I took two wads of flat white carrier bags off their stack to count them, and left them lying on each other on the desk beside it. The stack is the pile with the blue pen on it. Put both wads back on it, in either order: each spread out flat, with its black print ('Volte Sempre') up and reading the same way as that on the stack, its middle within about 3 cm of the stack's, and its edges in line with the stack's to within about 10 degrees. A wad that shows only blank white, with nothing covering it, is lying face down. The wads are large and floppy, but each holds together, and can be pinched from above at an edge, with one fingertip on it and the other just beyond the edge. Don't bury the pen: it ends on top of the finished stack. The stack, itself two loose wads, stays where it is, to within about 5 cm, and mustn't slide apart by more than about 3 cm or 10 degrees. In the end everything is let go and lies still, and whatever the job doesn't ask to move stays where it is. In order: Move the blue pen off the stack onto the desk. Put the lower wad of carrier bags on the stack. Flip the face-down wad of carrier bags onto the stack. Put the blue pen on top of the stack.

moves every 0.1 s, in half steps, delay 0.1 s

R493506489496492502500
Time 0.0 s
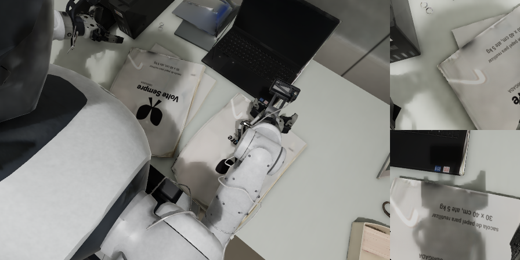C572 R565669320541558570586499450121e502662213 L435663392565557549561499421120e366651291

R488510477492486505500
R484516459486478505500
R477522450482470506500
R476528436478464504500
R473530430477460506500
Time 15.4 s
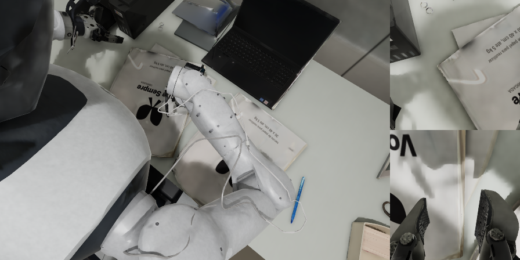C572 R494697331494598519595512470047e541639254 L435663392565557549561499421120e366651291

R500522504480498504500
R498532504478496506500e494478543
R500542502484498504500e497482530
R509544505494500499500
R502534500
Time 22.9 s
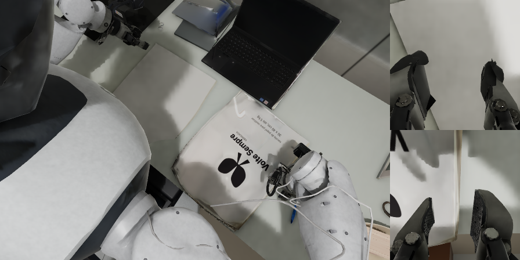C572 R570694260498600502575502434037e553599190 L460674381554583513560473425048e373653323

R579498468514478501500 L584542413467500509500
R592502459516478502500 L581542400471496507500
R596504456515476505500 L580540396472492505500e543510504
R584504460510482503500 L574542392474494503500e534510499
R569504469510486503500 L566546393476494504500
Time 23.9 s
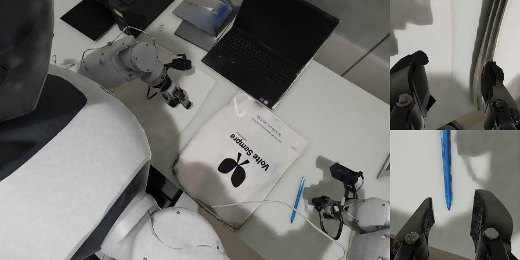C572 R597695247489598517591517462037e552598189 L493695331548585479570449451048e388656324

L504518463496498502500
L500510484
L499504492
hold
hold
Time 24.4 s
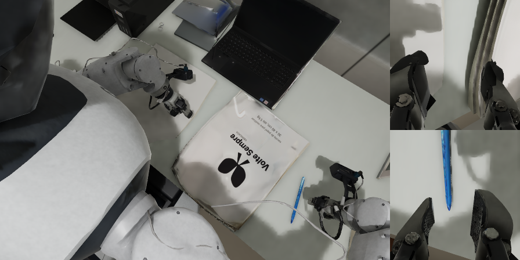C572 R597695248489598517591517462037e552598189 L493699325547585479571449452048e388656323

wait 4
Le493492527
Le487482554
L499500506e487474568
L500500504e489470571
L497502506e489462577
L493506509e490456581
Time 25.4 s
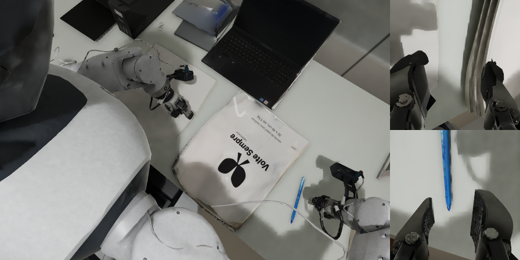C572 R597695248489598517591517462037e552598189 L494698324548585477570447453048e386653333

L491508509e492450583
L491508509e496446583
L489508509e500440584
L489508507e503430588
L489508509e509422594
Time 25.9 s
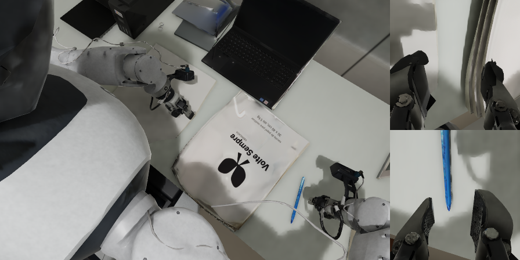C572 R597695248489598517591517462037e552598189 L495698324548585478570447452048e386645346

L489508509e515416591
L487510513e519410589
L484512518501494506500e522406586
L480514524503492506500e526400582
L477516530503490508500e529398575
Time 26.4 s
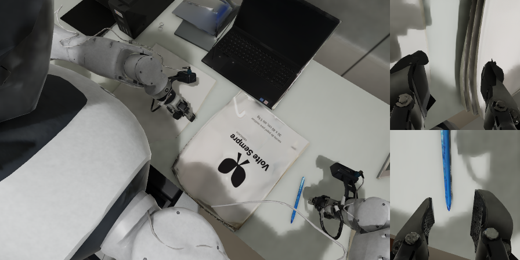C572 R597695248489598517591517462037e552598189 L496697321550583475567445450048e389634358

L475516535503490510500e533396569
L474518539503488510500e536396561
L481514532503490508500e544394556
L485512528503490506500e553390551
L487508527503492506500e559388545
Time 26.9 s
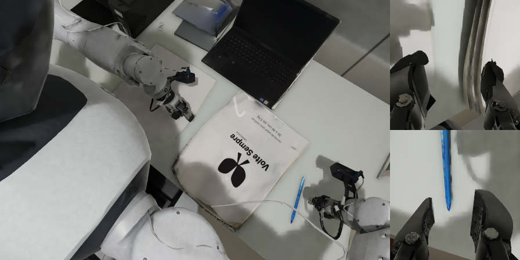C572 R597695248489598518591517462037e552598189 L495698322548584475568446451048e396620368

L489508527502492504500e560394534
L491508527504492504500e561400524
L487510533505490506500e558404516
L488508541505488506500e555408511
L487510550507486505500e543422506
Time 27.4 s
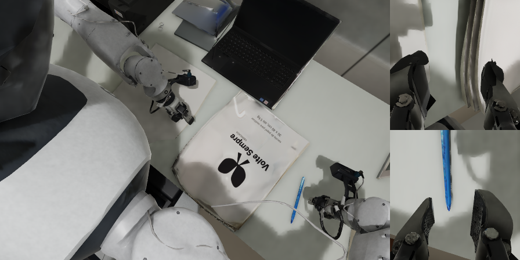C572 R597695248489598518591517462037e552598189 L495697318547584472567445449048e407603373

L487510555509484505500
L492506537504488504500
L494504523502492502500
L497502512
L499500508
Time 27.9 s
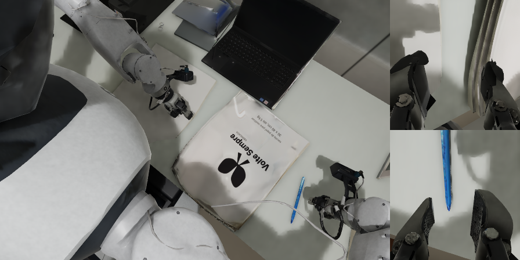C572 R597695248489598518591517462037e552598189 L494699324547585478570448452048e411596374

L498500504
hold
hold
hold
hold
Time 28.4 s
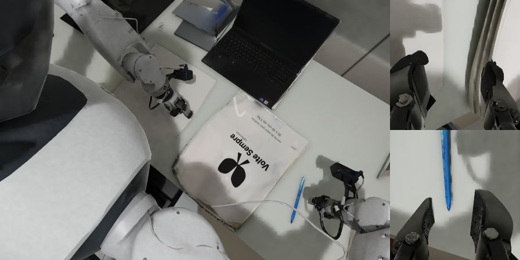C572 R597695248489598518591517462037e552598189 L493699325547585478571449452048e413594374

L500500500503500506500
L502502500505502514500
L506502499510504521500
L508502501513504527500
L512508499513506531500
L512514499515506531500
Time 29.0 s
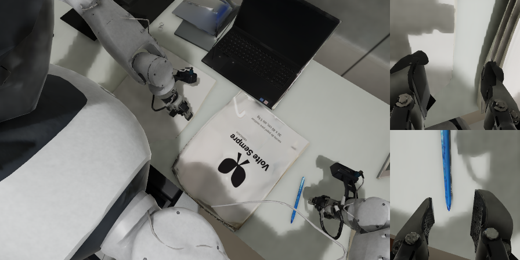C572 R597695248489598518591517462037e552598189 L492701325529594484578467447048e422592371

L512520501512504523500
L510524499508502517500
L504532502505500512500e547496471
L500540500e538498476
L499530508
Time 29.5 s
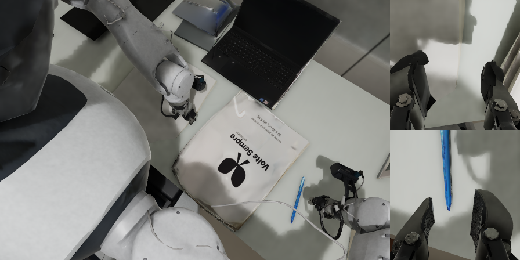C572 R597695248489598518591517462037e552598189 L494707324512599491581485443048e436592364

L498520504
L500514500
L498514500
L498508500e511494493
L498508500e511494493
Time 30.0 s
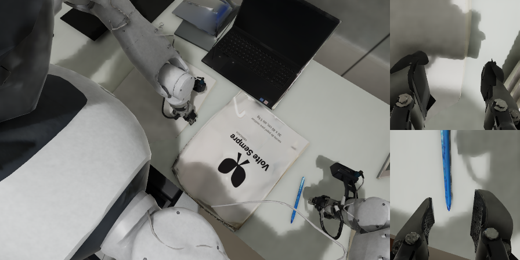C572 R597695248489598518591517462037e552598189 L494710324512599491581485443048e439593362

L498508500
L498508500
L498506500
L498506500
L498508500
L498508500
L498506500
L498506500
L498508500
L498508500
L498506500
L498506500500500500460
L498506500500500500460
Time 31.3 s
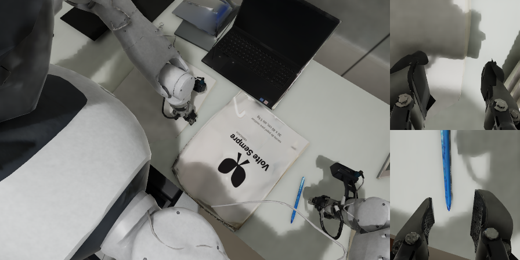C572 R597695248489598518591517462037e552598189 L494710325512599492581486443042e440592362

L498504498500500500464
L498504500500500502483
L498504502500500502492
L498504502500500500492
L498502502500500500492
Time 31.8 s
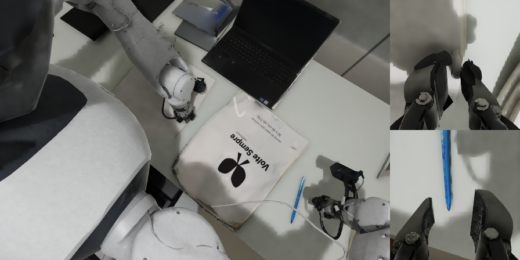C572 R597695248489598518591517462037e552598189 L494711324511599491581486443009e440592361

Le506494497
Le506494497
hold
hold
hold
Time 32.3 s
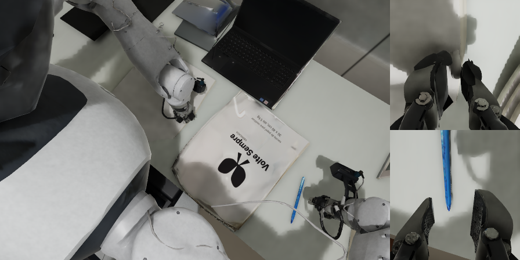C572 R597695248489598518591517462037e552598189 L494711324511599491581486443009e440591361

L500480500500498498492
L500460500498498496492
L506428497495500494492
L508404497493500493492
L516380494491500487492
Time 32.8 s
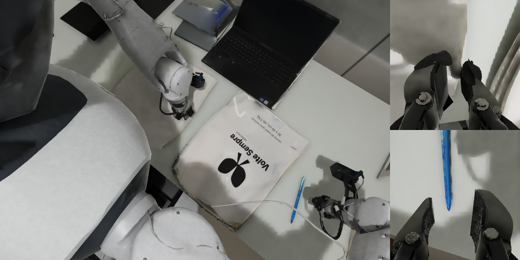C572 R597695248489598518591517462037e552598189 L493704325513599490581484443009e438587363

L521366492490502485492
L527360489490502483492e452408505
L531358489490500481492e452412499
L539360486490502481492
L546364481488502481492
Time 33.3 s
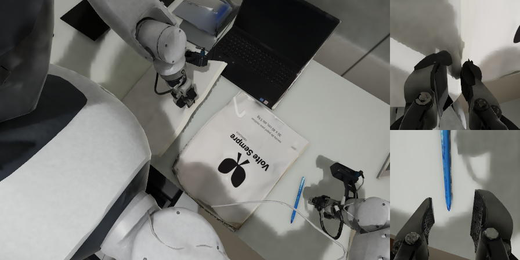C572 R597695248489598518591517462037e552598189 L497672323524595482578470446009e425566366

L556368476488502481492
L562372472488504481492
L573386465488504479492
L578400460488504479492
L589418443488508483492e545480469
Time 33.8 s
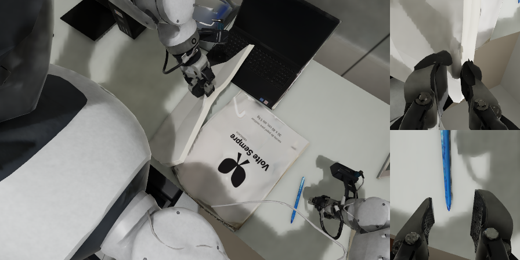C572 R597695248489598518591517462037e552598189 L513639316539587470570451448009e421555363

L600428434490512485492e566484459
L607442425490512483492
L611452423486508481492
L604468413478506476492
L602476412471504469492
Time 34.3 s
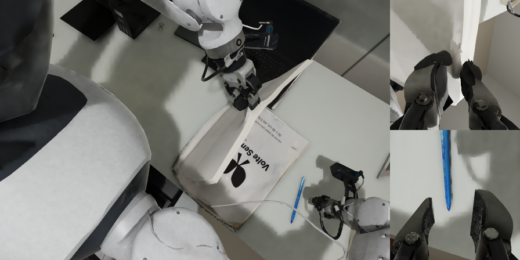C572 R597695248489598518591517462037e552598189 L538624298548577458557436449009e437557355

L594486412467502467492
L590488411464502463492
L588494411469502469492
L588500411476500478492
L575502426483500486492
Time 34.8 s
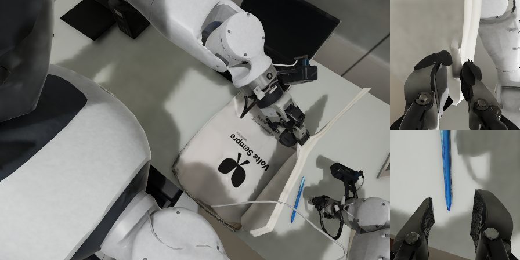C572 R597695248489598518591517462037e552598189 L560622278564549441535413467009e450572350

L561502442487500489492
L524508480493498493492
L489516507e490524519
L454522541e463516556
L431520553
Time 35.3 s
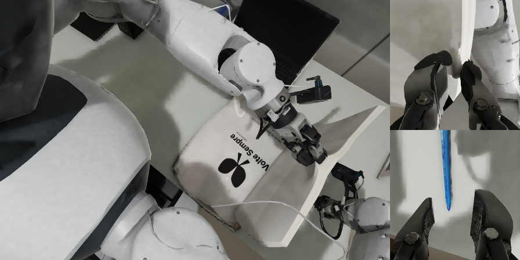C572 R597695248489598518591517462037e552598189 L568626270568538438528408473009e456582345

L412528569498502502492
L401532578
L399542578500502504492
L399556574
L402576566503500506492
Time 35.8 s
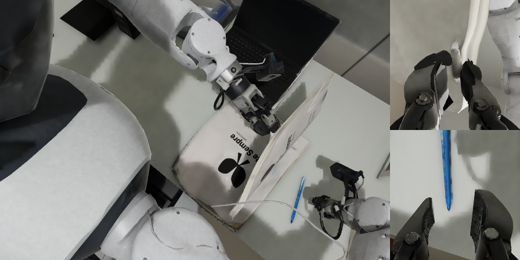C572 R597695248489598518591517462037e552598189 L547632290568538437527407474009e437582363

L406588561503500506492
L413602553503502508492
L414620547503502512492
L416642540506500516492
L419642534503500514492
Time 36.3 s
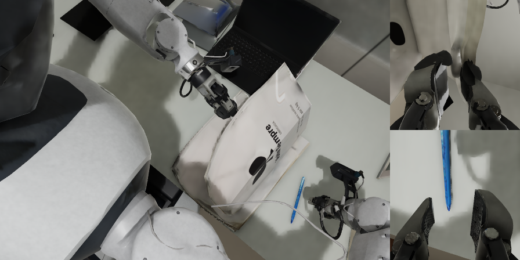C572 R597695248489598518591517462037e552598189 L529649305568540439528408471008e422585371

L443618532501500506492
L453622535503498506492
L466620523503498506493
L477616514503500506493
L489594507
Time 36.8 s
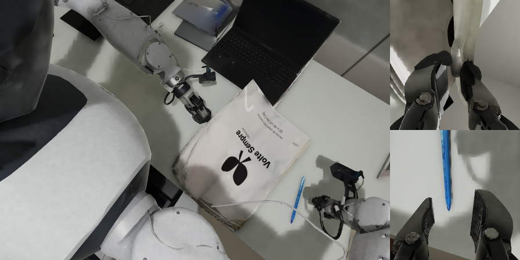C572 R597695248489598518591517462037e552598189 L513686314564548440535412467008e419599372

L492574503500500504493e508550483
L496544498
L501520494
L503504494
L504498496
